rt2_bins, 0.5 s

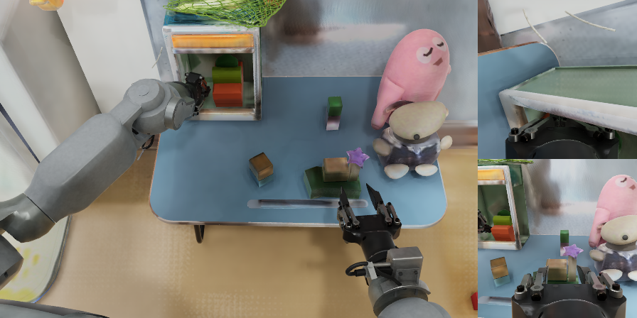R 475 -270 129, 90 27 -34, 28 -96 -1, 45. L 734 76 45, 74 -10 -66, 65 -9 75, 0. Camera 36 -192 870, 53 16 -84, 21 -98 -6

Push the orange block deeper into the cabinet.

0 141 119 119 128 126 129 140 139 110 121 129 129 120 255
